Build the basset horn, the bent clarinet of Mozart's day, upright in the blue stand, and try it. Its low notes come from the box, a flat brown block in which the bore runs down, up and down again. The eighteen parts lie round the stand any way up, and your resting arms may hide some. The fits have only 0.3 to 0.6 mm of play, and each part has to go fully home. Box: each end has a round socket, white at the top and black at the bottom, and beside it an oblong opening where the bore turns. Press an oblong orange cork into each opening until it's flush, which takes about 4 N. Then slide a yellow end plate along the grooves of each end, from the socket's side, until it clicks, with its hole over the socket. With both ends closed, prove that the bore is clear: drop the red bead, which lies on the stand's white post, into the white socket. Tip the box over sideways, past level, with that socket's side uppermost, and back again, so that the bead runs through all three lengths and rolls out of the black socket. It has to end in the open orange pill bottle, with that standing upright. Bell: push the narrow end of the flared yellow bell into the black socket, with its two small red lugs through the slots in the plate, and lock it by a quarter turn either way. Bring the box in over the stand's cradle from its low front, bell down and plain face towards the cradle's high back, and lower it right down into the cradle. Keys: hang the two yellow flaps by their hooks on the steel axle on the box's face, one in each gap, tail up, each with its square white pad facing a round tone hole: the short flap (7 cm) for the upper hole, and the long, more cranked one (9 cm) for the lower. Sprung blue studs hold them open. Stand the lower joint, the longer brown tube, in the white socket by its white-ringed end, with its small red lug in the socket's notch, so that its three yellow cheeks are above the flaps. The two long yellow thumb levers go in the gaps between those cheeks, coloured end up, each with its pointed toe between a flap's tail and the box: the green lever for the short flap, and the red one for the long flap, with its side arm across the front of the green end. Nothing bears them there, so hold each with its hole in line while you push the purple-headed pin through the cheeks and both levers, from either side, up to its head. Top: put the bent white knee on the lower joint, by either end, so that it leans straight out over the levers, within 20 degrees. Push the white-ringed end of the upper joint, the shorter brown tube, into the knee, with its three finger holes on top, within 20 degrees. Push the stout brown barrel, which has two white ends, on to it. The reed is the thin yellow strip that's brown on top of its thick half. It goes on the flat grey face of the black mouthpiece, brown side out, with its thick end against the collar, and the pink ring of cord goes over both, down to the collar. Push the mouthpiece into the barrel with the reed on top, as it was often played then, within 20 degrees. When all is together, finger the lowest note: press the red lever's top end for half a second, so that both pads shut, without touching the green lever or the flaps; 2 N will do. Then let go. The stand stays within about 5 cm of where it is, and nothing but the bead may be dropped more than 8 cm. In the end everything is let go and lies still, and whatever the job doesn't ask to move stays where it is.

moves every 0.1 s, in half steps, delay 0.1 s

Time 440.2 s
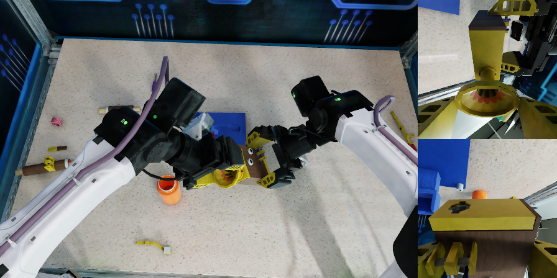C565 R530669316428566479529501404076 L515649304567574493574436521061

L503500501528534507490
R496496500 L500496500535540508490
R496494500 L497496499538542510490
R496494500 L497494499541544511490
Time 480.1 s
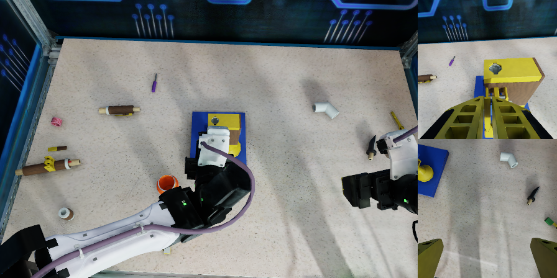C565 R586652306487582556597499523091 L507663330499537593600505499006

L508468503509500491495
L503480501505500496495
L500484500
L500488500
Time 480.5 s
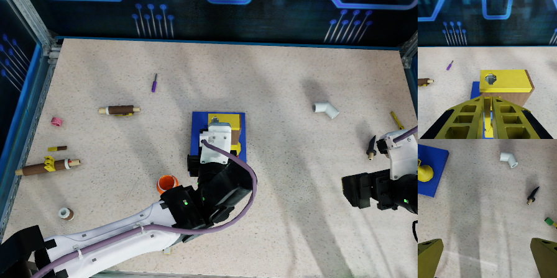C565 R586652306487582556597499523091 L508659331500533594600501500006

L499492498
L497492499
L497492499
L497494499
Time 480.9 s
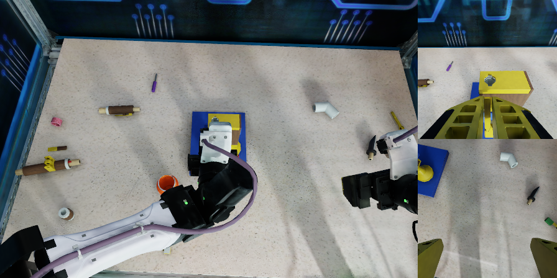C565 R586652306487582556597499523091 L508659331500533594600501500006

L497494499
hold
hold
hold
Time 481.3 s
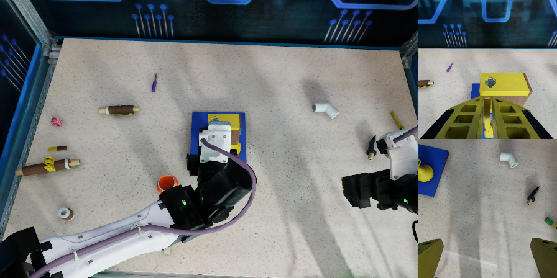C565 R586652306487582556597499523091 L508658331500532595600501499006

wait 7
L498504505
L494506510
L494506510500498500495
L495508513
L494512516
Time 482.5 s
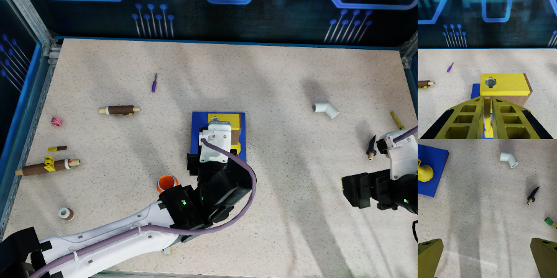C565 R586652306487582556597499523091 L508658331500532595600501499006

L494512516
L499512512
L502514508
L503516507
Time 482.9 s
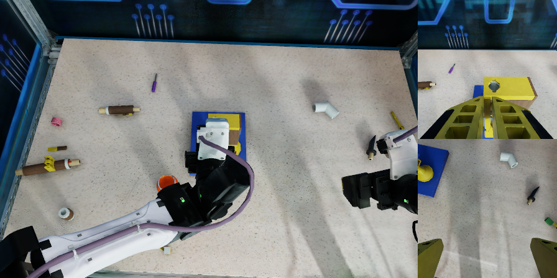C565 R586652306487582556597499523091 L507657332499532595600501501006

L503516507
L503516505
L503516505
L502518504
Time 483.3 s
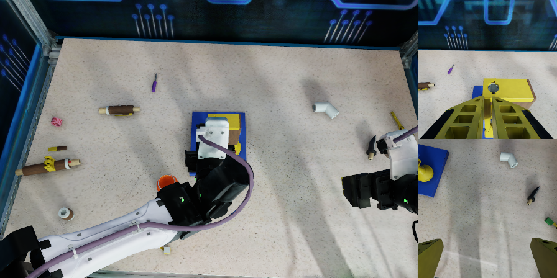C565 R586652306487582556597499523091 L507657333500531595600499500006

L501520502
L500520500495500504495
L499518498495500504495
L496512497
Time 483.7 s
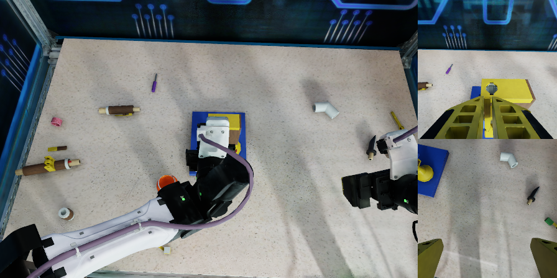C565 R586652306487582556597499523091 L508657333500532595600499500006

L496508497
L496508497
L496508497
L496508497
L496506497
L497504499
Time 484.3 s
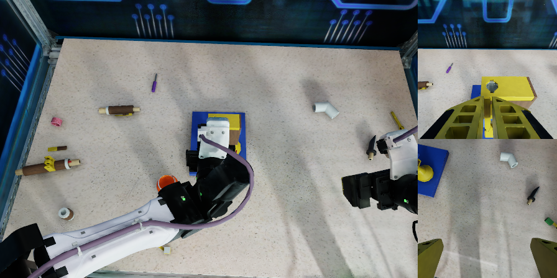C565 R586652306487582556597499523091 L507658333500532595600500500006

hold
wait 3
L499502503
L499504507
L500504509
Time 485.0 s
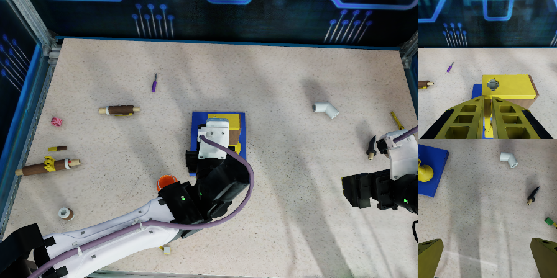C565 R586652306487582556597499523091 L507659333500533594600501500006

L501502511
L503502510
L504500509
L505498506
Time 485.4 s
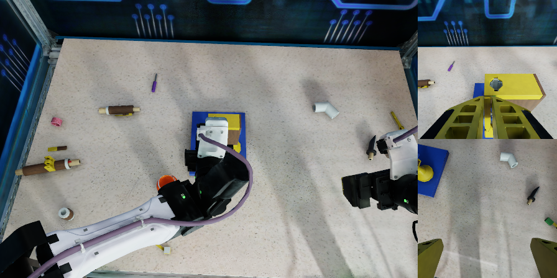C565 R586652306487582556597499523091 L506661334499534594600502501006

L507494505
L506494504
L506494504
L506494504
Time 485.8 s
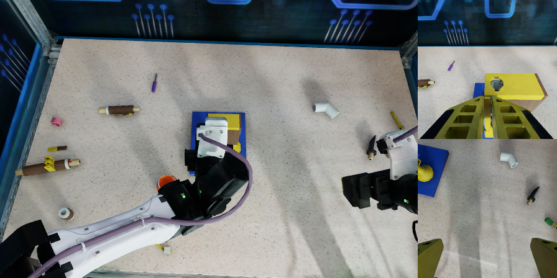C565 R586652306487582556597499523091 L506661334499534594600502501006

L506494504
L505494502
L504494503
L501494502
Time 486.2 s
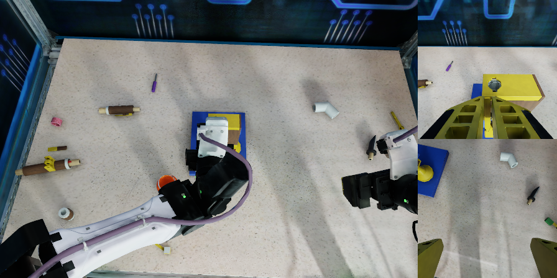C565 R586652306487582556597499523091 L507661334500534594600501500006

L501494502
L500494500
L500494500
L500496500
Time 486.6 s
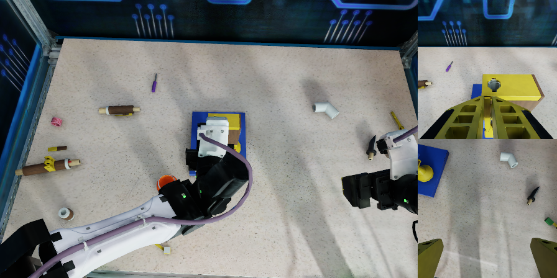C565 R586652306487582556597499523091 L507661335500533594600501500006

L500496500
L500496500
L500496500
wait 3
L502500499
L503502496
L505508496
L504512494
L502512495
L500510496
L498510496
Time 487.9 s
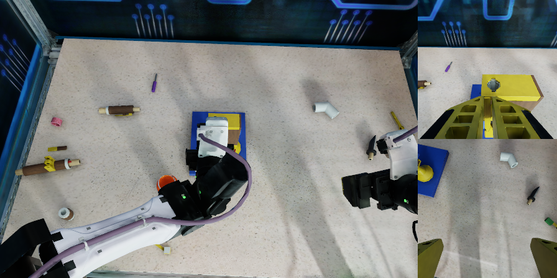C565 R586652306487582556597499523091 L507661335500533595600500500006

L500510496
L500510496
L500510496
L498510496
L498510496
L498508496
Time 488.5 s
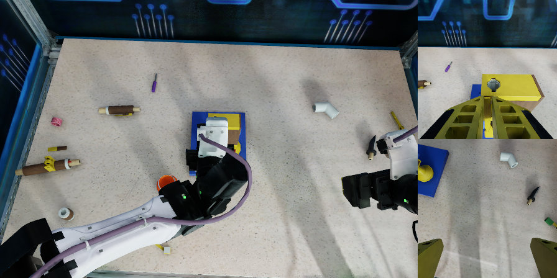C565 R586652306487582556597499523091 L507661335500533595600500500006

L501504497
L499504498
hold
hold
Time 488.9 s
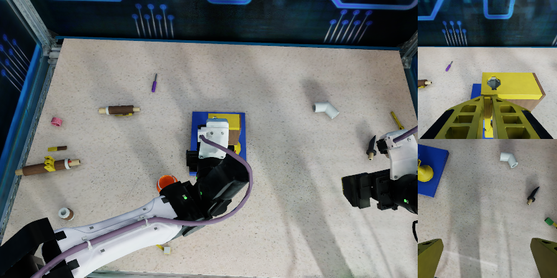C565 R586652306487582556597499523091 L507662334499533595600501500006

hold
L498502501
L495502504
L497504508
L498504510
L498506510
L500506509
L500508509
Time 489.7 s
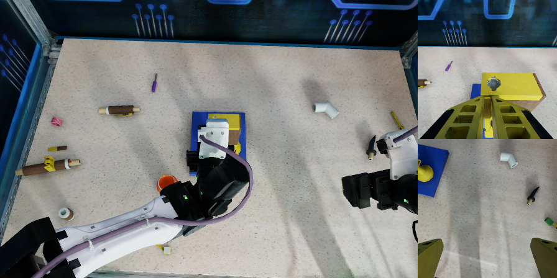C565 R586652306487582556597499523091 L507662335499532595600500501006

L499510507
L502514504
L504516500
L504516498
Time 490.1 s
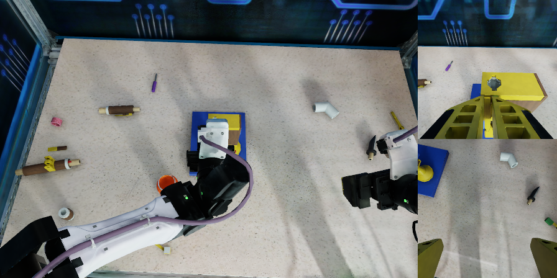C565 R586652306487582556597499523091 L507663335499532595600500501006

L501516497
L500514500
L503508501
L502508499
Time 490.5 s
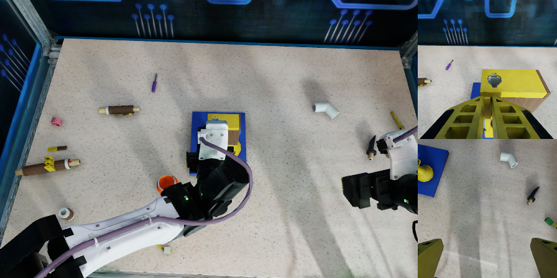C565 R586652306487582556597499523091 L507664335498532595600500502006

L502508499
L500508500
L502508499
L502506499
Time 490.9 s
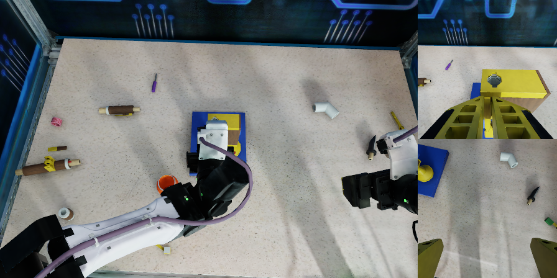C565 R586652306487582556597499523091 L507664335499532595600500502006

L500506500
L502506499
L502506499
L502506499
L502506499
L500506500
L500504500498502501514
L500502500500500500508
L500498491500500500505
L499484485
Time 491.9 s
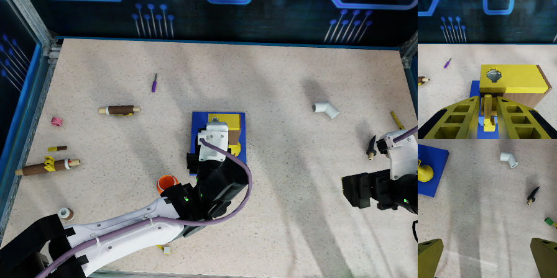C565 R586652306487582556597499523091 L507666334500533594600501500015

L498478477
L497476470
L495474467
L494470469503496496500
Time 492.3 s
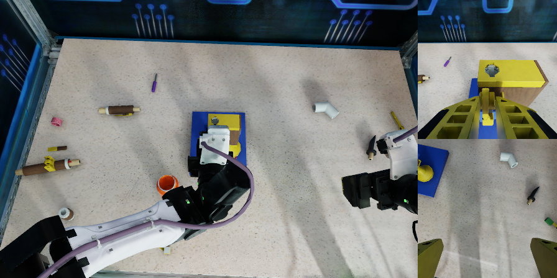C565 R586652306487582556597499523091 L508667332500535594600502499013

L489454477507492492500
L487442482511492490500
L487438482513490489500
L486440485513490489500
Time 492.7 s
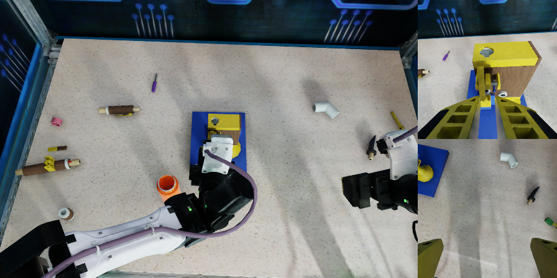C565 R586652306487582556597499523091 L509669328501538593600505497013

L485444492513490489500
L485446496513488489500
L484446499514488489500
L484446499514490489500
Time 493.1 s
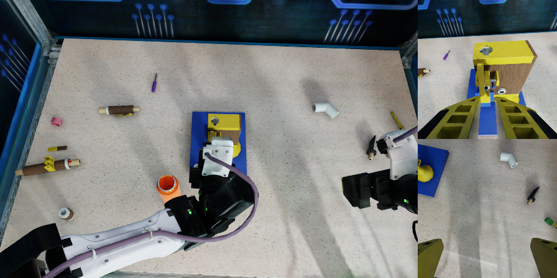C565 R586652306487582556597499523091 L509669326501538593600505497013

L487444500514490489500
L489450501513492489500
L495466503509494491500
L499482503505496496500
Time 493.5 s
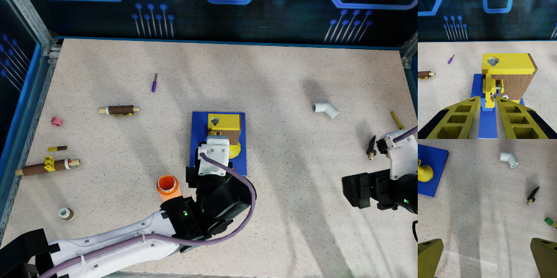C565 R586652306487582556597499523091 L507664326499534594600502500013

L504490503
L505492502
L508492503
L508492503
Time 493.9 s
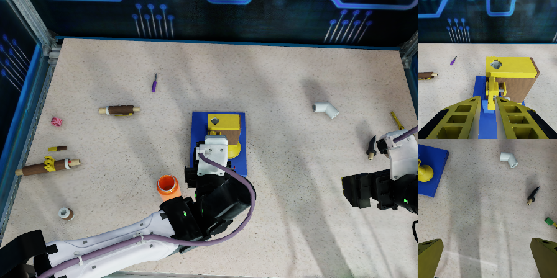C565 R586652306487582556597499523091 L506663326498533595600501502013

L508494503
L505494502
L505496502
hold
hold
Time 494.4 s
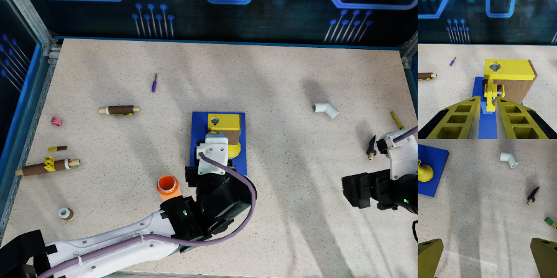C565 R586652306487582556597499523091 L507662326498532595600500502013

hold
L502504499
L502504499
L502504499
L502504499
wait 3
L492502502493506512515
L484500503485512525515
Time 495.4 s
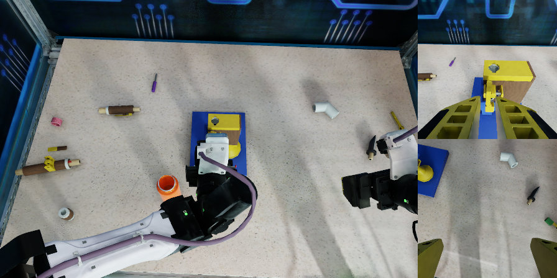C565 R586652306487582556597499523091 L507662326498532595600500502017

L479500501478518537509
L471496499475522545500
L462498496472524549500
L458504491471526551500
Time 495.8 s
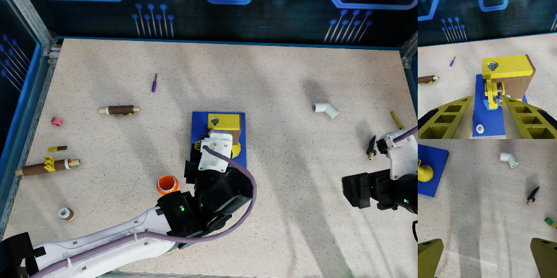C565 R586652306487582556597499523091 L506661326501539592599512494028

L457512485470528552500
L456514481468528553500
L454516478467530551500
L450514475466530550500
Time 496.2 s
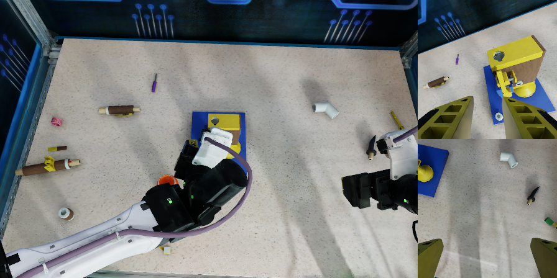C565 R586652306487582556597499523091 L501661325502551586593530480028

L445516469465532548500
L445516464467532547500
L443520461466534545500
L444520458465534543500
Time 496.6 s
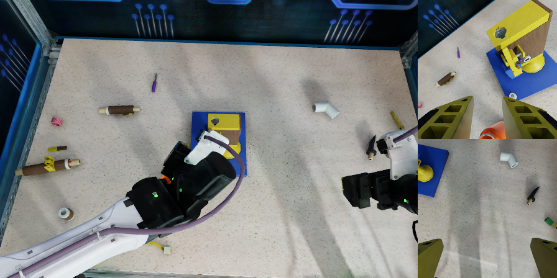C565 R586652306487582556597499523091 L495662322501563578582544463028

L443522454462536541500
L443522450461536539500
L440526445460538537500
L440528440460538537500
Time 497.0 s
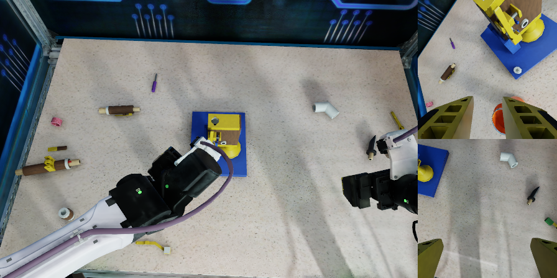C565 R586652306487582556597499523091 L488665316501574567568549445028

L440532436458540533500
L440538431457540532500
L439544425457540530500
L437552419454542529500
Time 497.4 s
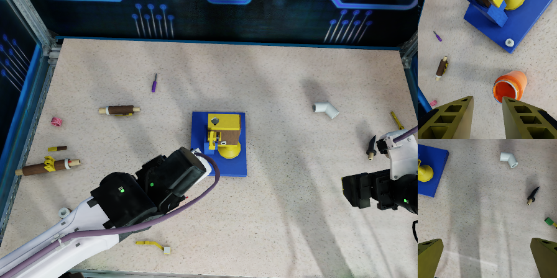C565 R586652306487582556597499523091 L482667310501584555551547428028

L435568411451542528500
L433578406449544527500
L437582402448544525500
L441578400448544521500
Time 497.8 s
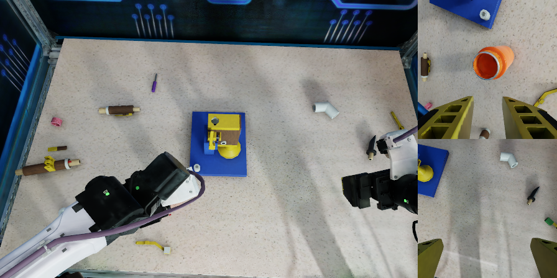C565 R586652306487582556597499523091 L475673301500592540533537413028

L455558420459532515500
L453556416457532512500
L454556413456532510500
L454552418460528508500
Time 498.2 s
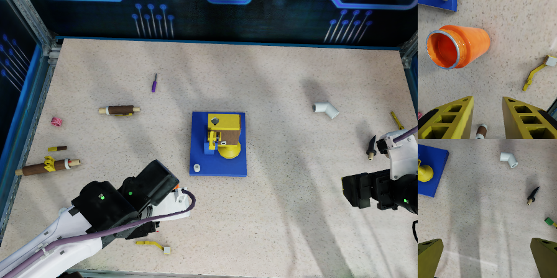C565 R586652306487582556597499523091 L471680294500597526518526405028

L458550418461528507500
L463544423462526505500
L463546423464522504500
L464542426465520506500
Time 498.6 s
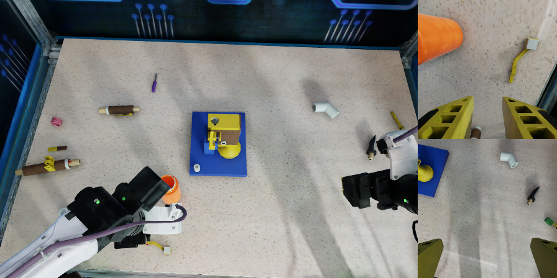C565 R586652306487582556597499523091 L467685287501599515507515401028

L470532437471516505500
L475532448475512503500
L477532456479508503500
L476536458480506505500
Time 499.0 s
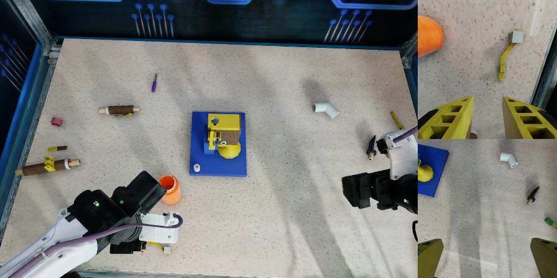C565 R586652306487582556597499523091 L466688283501600509501509400028

L481534465484504503500
L483534470486504502500
L486536471485504501500
L486532471485504501500
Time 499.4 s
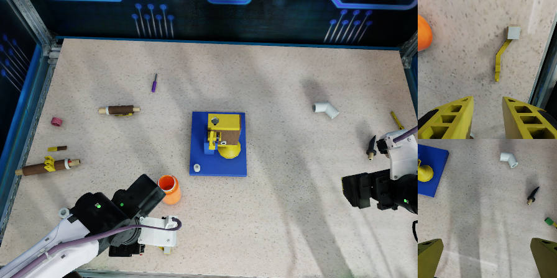C565 R586652306487582556597499523091 L465691282500600507500507400028

L486528471486502502500
L486524471486502502500
L483522470484502503500
L483522468484502503500
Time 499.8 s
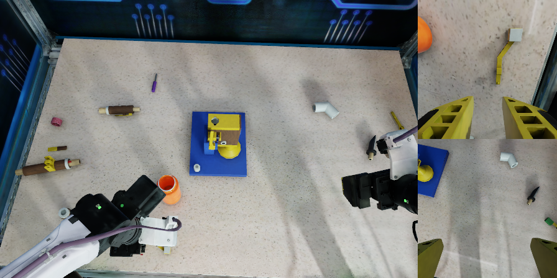C565 R586652306487582556597499523091 L465692282501600508500508400028

L483522468484502503500
L484518472487504504500
L490510480490504503500
L493504486492502502500
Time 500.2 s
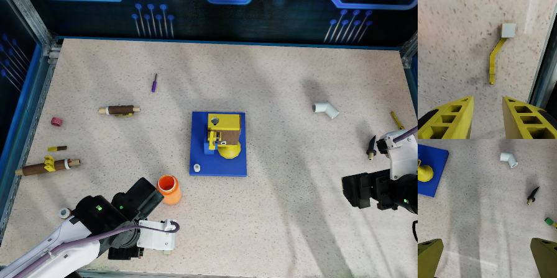C565 R586652306487582556597499523091 L464694280501600504500504400028

L493502490495500503500
L493502490
L494502492
L496502495
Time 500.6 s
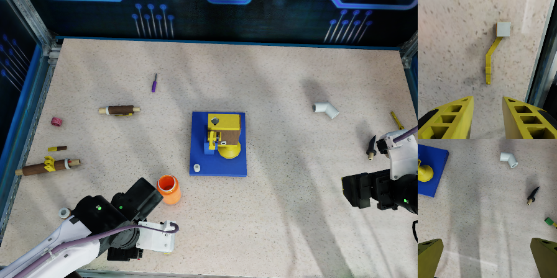C565 R586652306487582556597499523091 L463695279501600502499502400028

hold
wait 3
L501510502
L501522502
L500530504
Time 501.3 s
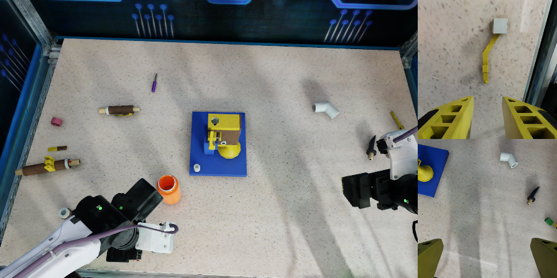C565 R586652306487582556597499523091 L463695278499600500499500400028

L506532513
L514530520506498495500
L516526523508498494500
L516518523510498493500
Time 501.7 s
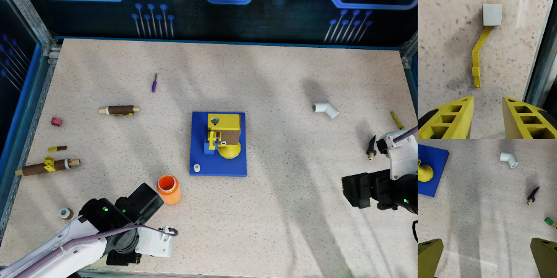C565 R586652306487582556597499523091 L461701276496600497499497400028

L515514522510498493500
L514514520510498493500
L511514519508498494500
L510516517508498494500
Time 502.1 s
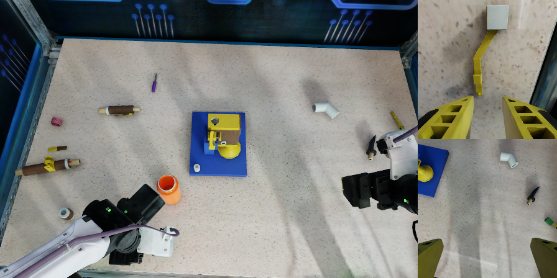C565 R586652306487582556597499523091 L462703277497600498499498400028

L511516519508498494500
L511512519508498494500
L511506519506498495500
L513502518508498494500
